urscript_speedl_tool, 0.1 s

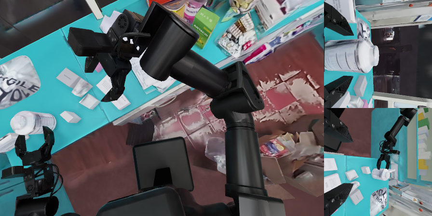R -221 469 127, -66 63 -40, -51 1 86, 103. L -584 676 5, -35 14 92, 93 1 36, 103. Camera 769, -1 99 14, 100 1 0

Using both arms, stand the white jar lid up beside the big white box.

speedl(in_tool([0.000, 0.000, 0.000, 0.00, 0.00, 0.00]), a=5) # right
rq_move(0) # right
speedl(in_tool([0.031, 0.003, -0.030, 0.00, 0.00, 0.00]), a=5) # left
rq_move(0) # left
